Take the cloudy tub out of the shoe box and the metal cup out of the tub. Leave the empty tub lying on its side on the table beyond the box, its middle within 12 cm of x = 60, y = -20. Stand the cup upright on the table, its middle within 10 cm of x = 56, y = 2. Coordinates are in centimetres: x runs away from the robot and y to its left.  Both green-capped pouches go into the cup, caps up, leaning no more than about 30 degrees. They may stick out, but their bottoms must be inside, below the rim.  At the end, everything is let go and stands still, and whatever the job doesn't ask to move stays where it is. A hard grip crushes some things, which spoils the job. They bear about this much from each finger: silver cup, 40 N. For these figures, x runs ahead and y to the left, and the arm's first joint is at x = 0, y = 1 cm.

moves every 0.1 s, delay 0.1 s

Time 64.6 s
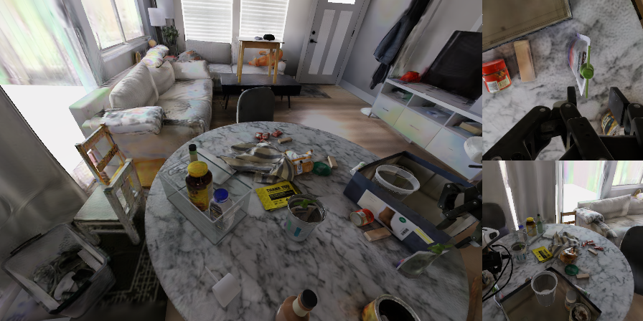C539 R614589302499600499512499401039e655462209

R507498497
R507498497
R507499497
R506499497
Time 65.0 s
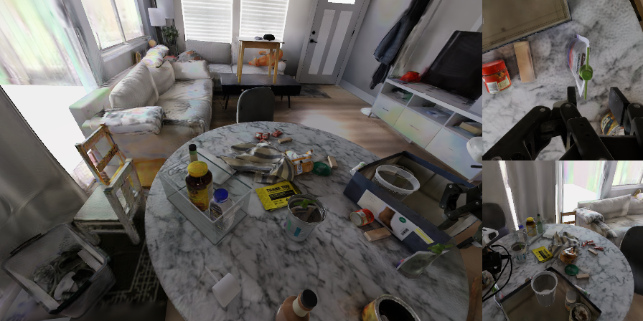C539 R615589301499600500512500401039e656462208

R504499498
R501499499
hold
hold
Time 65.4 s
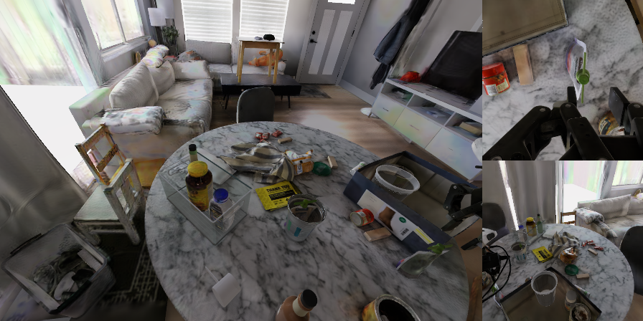C539 R616589301500600500513500401039e657463207

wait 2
R500509500
R500518501
R500525501
R499529504
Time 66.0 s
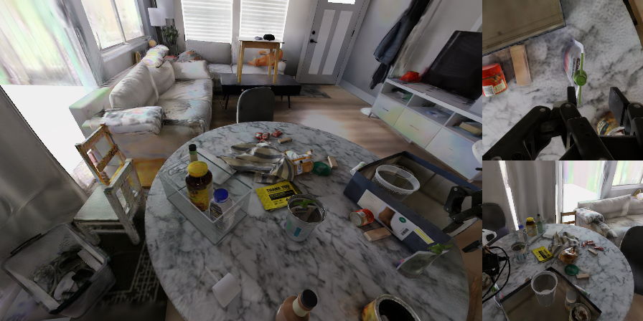C539 R616590300500600500513500401039e657463207

R498528505
R498525506
R498521507
R498518507
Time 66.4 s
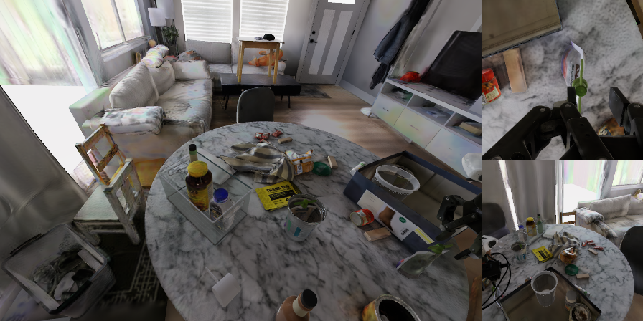C539 R616597299500600499512499401039e654461213

R497516507
R497516506
R497515506
R497514505
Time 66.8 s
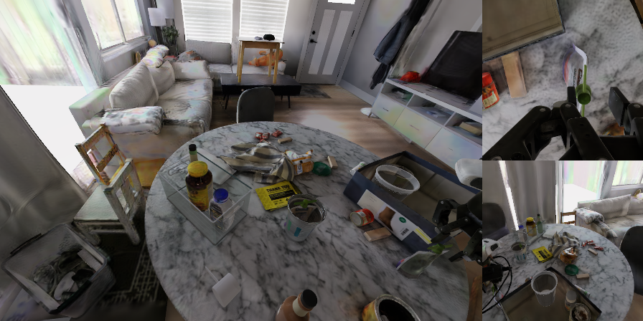C539 R617600300500600499512499401039e652460217

R496511505
R496509505
R496506505
R496505505
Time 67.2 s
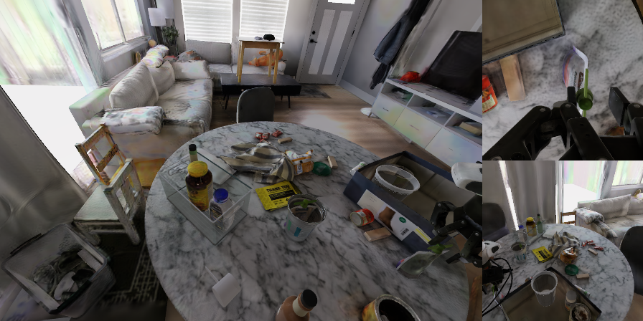C539 R617602300501600499512499401039e651460219

R495505505
R495505505
R496504504
R498504502
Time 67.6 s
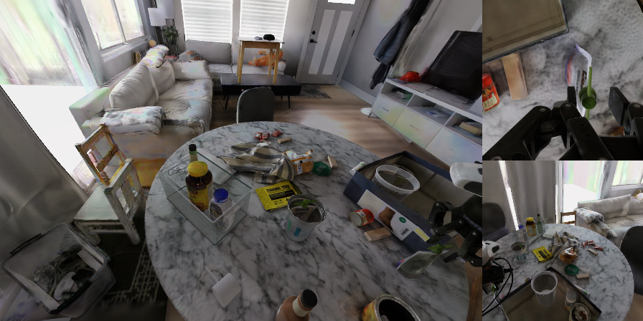C539 R616603300500600500512500401039e650459220

R499502502
hold
hold
R500498501
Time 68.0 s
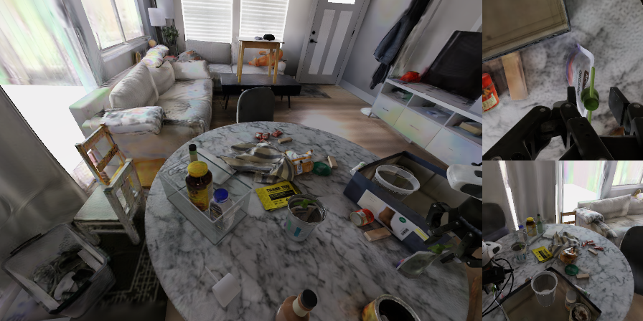C539 R616604301500600500512500401039e649459222

R500498501
R500498501
R500498501
hold
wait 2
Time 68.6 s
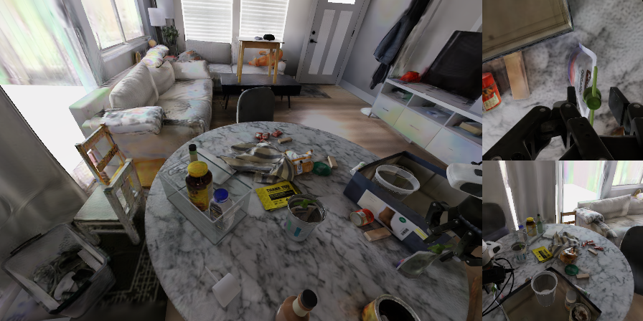C539 R616604301500600500512500401039e649459222

hold
R500499499500500500462
R500499499500500500462
R500499499500500500465
R500500499500500500474
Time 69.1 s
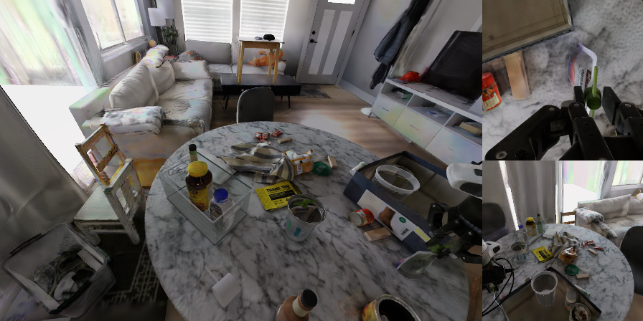C539 R616604301500600500512501401022e649459222

R500499499500500500483
R500499499500500500483
R500499499500500500483
R500499499
R500500499
R500500499
R500500499
R500488499
R500477499
R493460502
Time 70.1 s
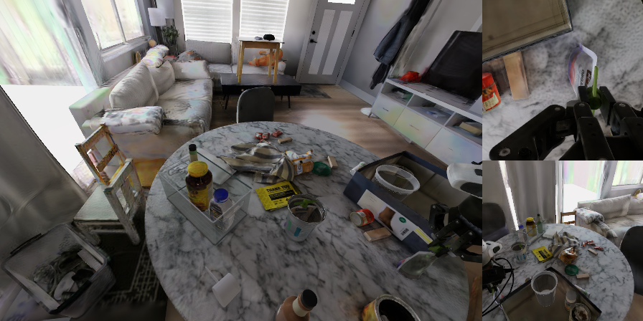C539 R616603301500600500512500401018e650459220

R487446505
R469444511
R454447514
R446459514
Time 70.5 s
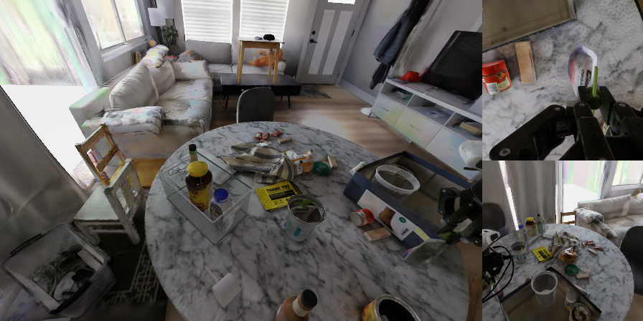C539 R612589303500600501514501401018e655461212

R446471514499501500490
R450480515
R463490513497502499490
R463492514497502498490
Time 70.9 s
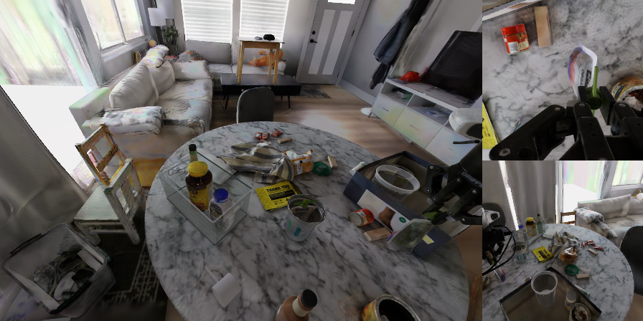C539 R598578306498600503515503401018e655461212

R460491515497502498490
R454488517497502498490
R461491514497502498490
R459492515498502499490
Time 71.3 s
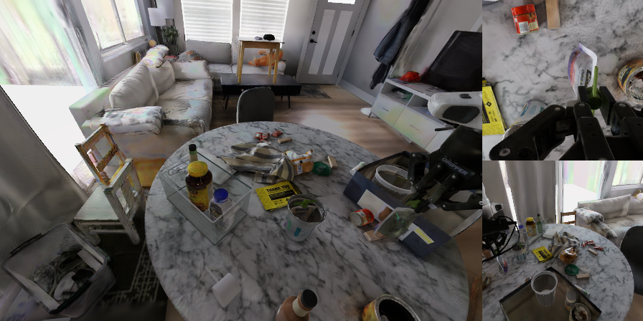C539 R589573309499600502516502401018e652460217

R457492515498502499490
R452490516498502499490
R460494513497502499490
R457496514497502498490
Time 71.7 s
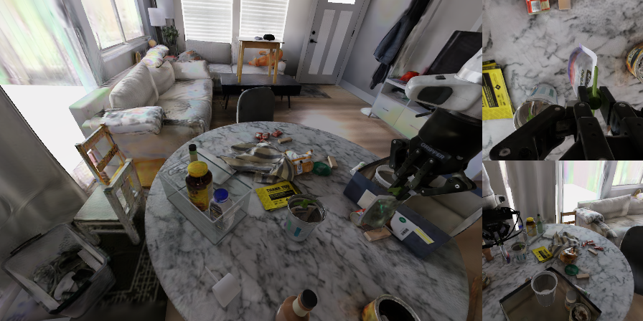C539 R579568313499600503517503401018e647459222

R455499516497502498490
R449499517497502499490
R456502514497502499490
R456505514497503499490
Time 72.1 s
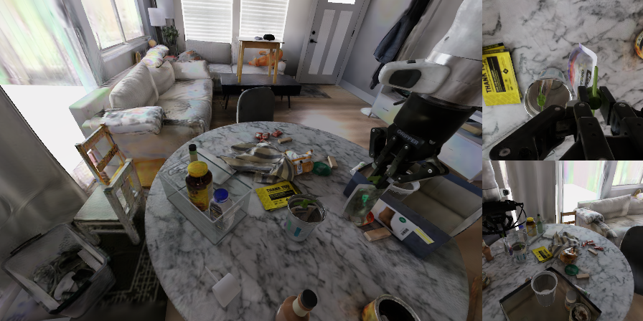C539 R568565316499600502517503402018e641459228

R458507514497503499490
R459508513498503499490
R462509511498502499490
R467509509497502499490
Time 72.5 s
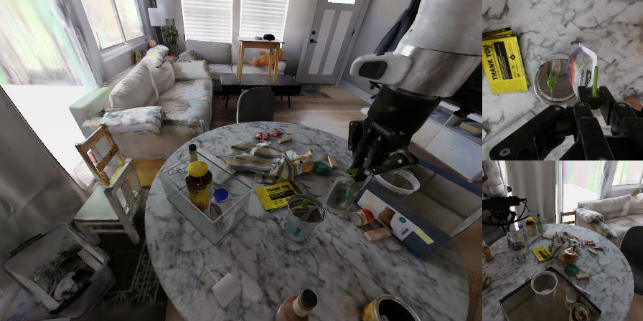C539 R559564320499600502517502401018e636459233

R471509508497502499490
R474509507497503499490
R477509506498503499490
R478510505498503499490
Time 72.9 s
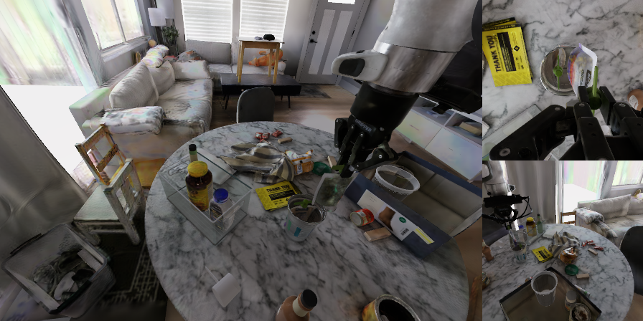C539 R554564322499600502517502401018e632460237

R479510504498502499490
R479510504498502499490
R481510503498502499490
R484510502498503499490
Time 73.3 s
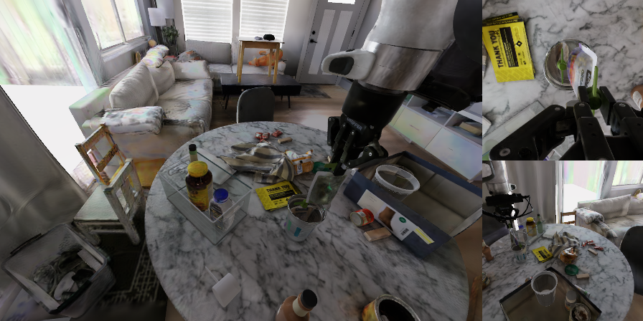C539 R550564323499600502517502401018e630460239

R486511502498503499490
R488510501498502499490
R489510501498502499490
R490510500498502499490
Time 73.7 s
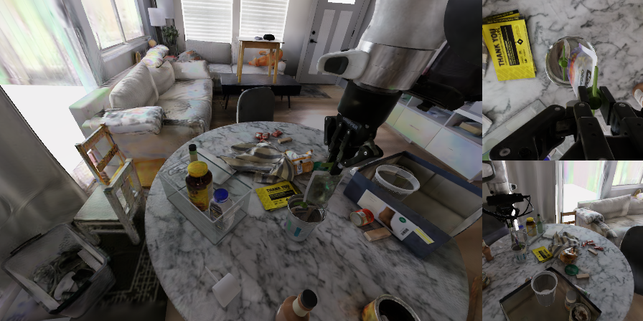C539 R549564323499600502517502401018e628461240

R490510500498502499490
R491510500
R493507501
R496504501
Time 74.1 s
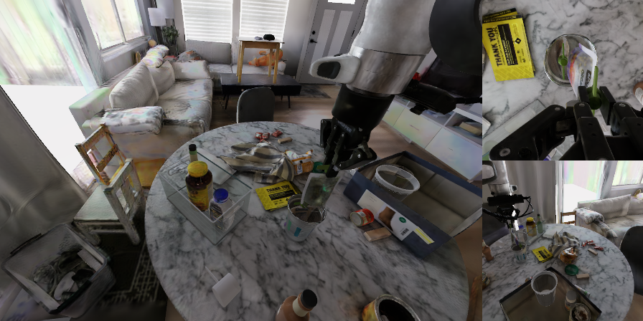C539 R547566323500600501516501401018e627461241

hold
R500498500
R501497499
R502498499
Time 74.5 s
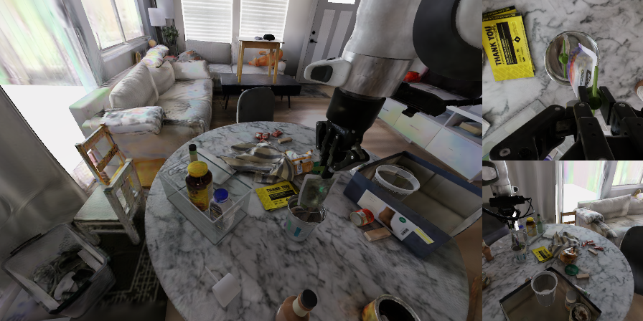C539 R546567324500600500515500401018e625462243

R502498499
R502499498
R502499498
R502499498
R502499498
R502499499
R502499499
R502500499
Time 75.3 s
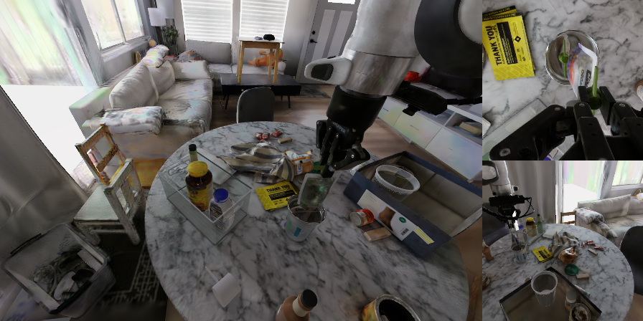C539 R546566324500600500515500401018e625462242

R502501499
R502501499
R502501499
hold
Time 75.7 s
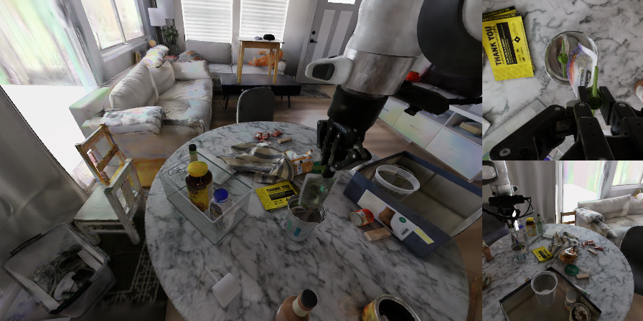C539 R546566323500600500515500401018e626461242

hold
hold
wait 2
R500511501
R500521501
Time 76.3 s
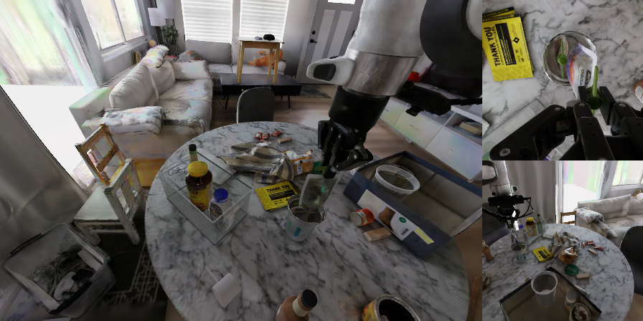C539 R547566323501600500515500401018e626461242

R499535502
R498546503
R496539505
R496542505
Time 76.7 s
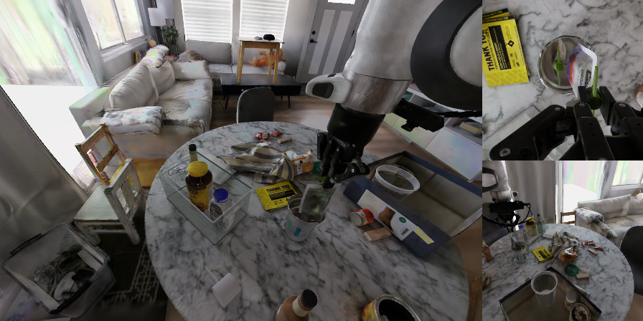C539 R548574322501600500515499401018e625462243

R495543506
R495535506
R495535506
R495532506
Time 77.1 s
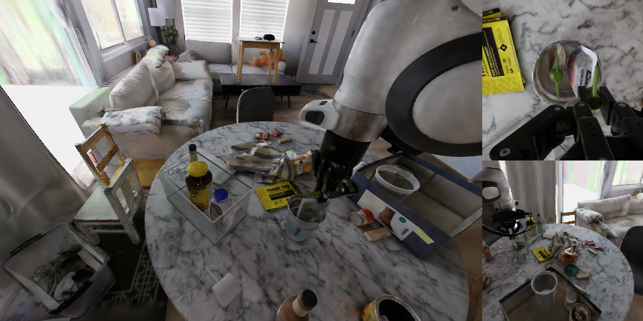C539 R548585321501600499515499401018e622463246

R495530506
R496528506
R495520506
R495518506
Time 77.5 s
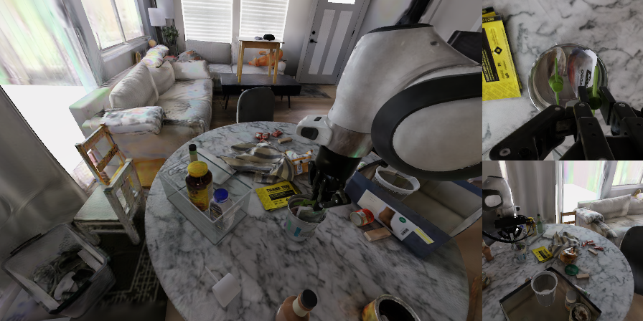C539 R548592321501600499515499401018e619465249

R495515506
R496515506
R496516505
R496517505
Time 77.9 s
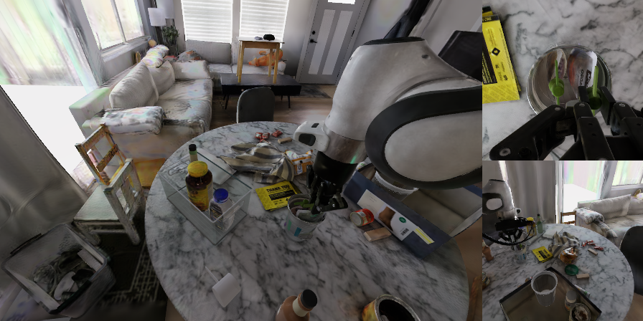C539 R548595322501600499515499401018e618466250

R496517505
R496515505
R496512505
R496509505
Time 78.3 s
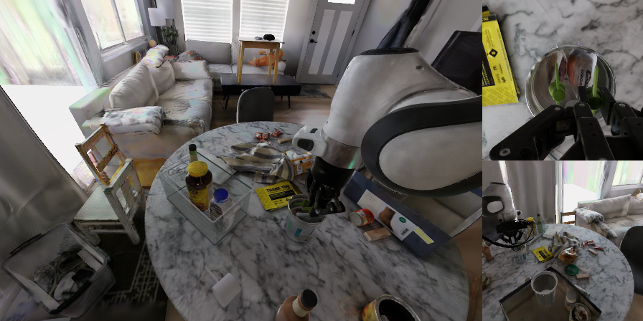C539 R548598322501600500515499401018e616466251

R496507505
R496507505
R497506505
R498505504
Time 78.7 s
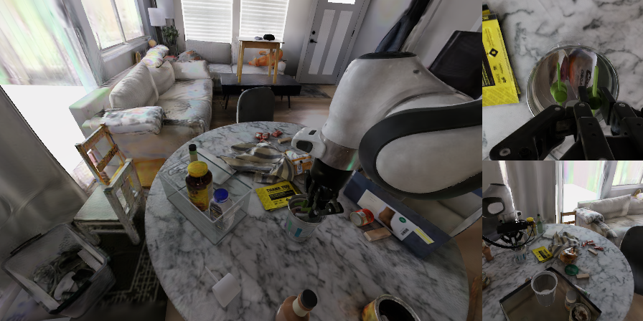C539 R548599322500600500515500401018e616467252

R498502503
R498500502
R498498502
R498498502
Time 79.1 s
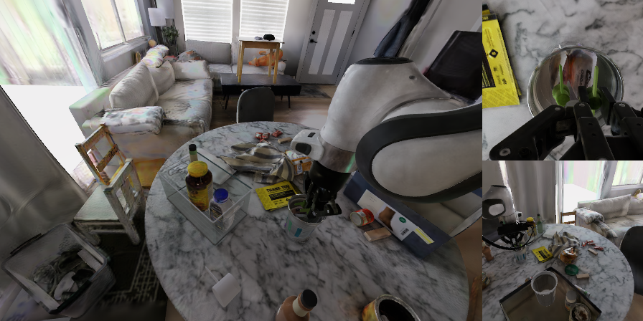C539 R548600323500600500514500401018e615467253

R499499501
hold
hold
hold
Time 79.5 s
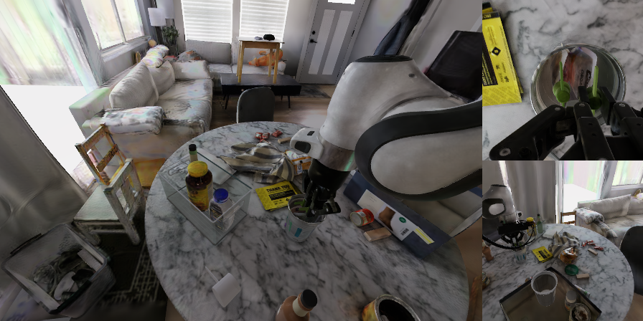C539 R547600323500600500515501401018e615467253

hold
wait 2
R501499499500500500514
R501499499500500500510
R501499499500500500510
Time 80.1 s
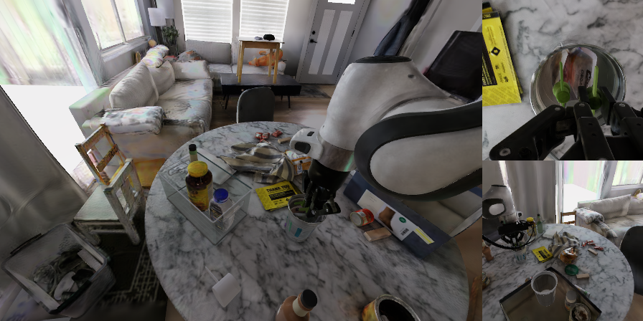C539 R547600323500600500515500401021e615467253

hold
hold
hold
hold
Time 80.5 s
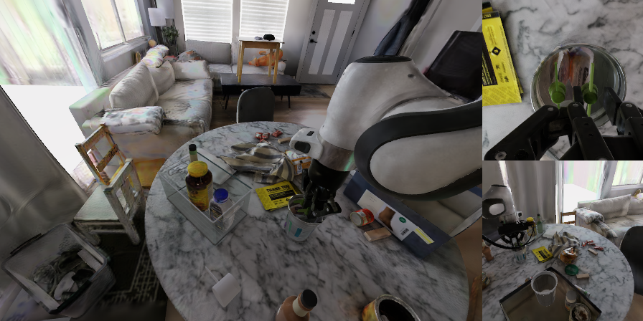C539 R547600323500600500515500401027e615467253

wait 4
R501488499
R501477499
R510460501499500502500
R518445503499500504500
R532453506499499507500
R542466507499499509500
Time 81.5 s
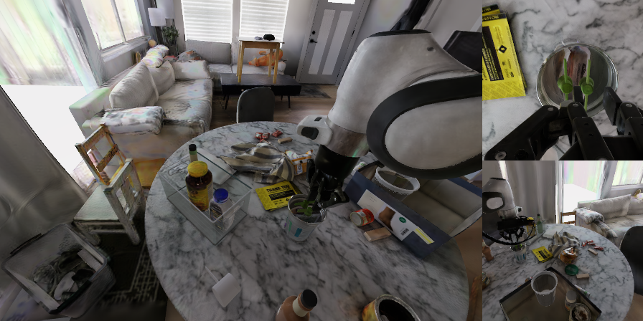C539 R549590324497600500515500401027e620465249

R550482506499498510500
R540494501499499507500
R538500501500499507500
R537502503501498509500
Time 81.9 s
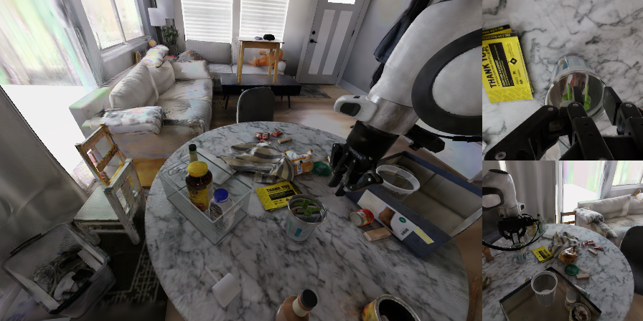C539 R562583327489599497516499401027e628461244

R541503506501498510500
R534502506502499508500
R536501507502499508500
R537501507502499509500
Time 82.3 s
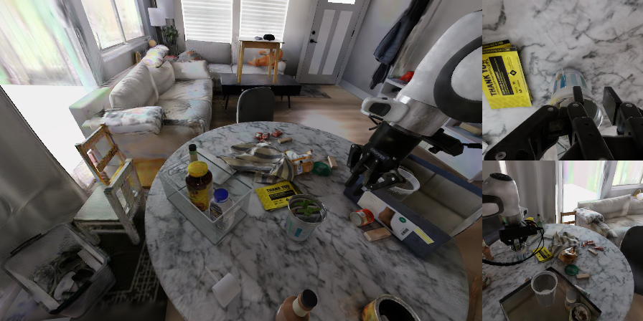C539 R573584329480598495518499402027e633460242

R542501508502499511500
R534501507502500508500
R536501508502500508500
R537501507502499509500
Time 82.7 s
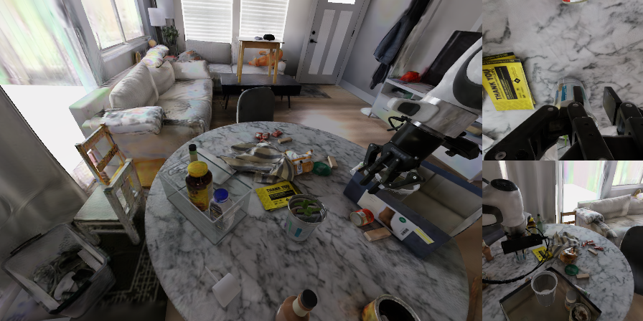C539 R584585332471595495519500402027e637460241

R542501508501499510500
R535500505500499507500
R536500505499499508505
R536500505499498509505
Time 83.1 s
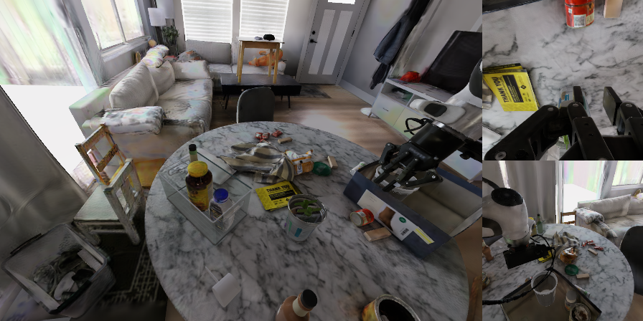C539 R595586335462592495520503402028e639460241

R541500507499498510500
R533501507499499507500
R535502510499499507500
R536503513499498508500
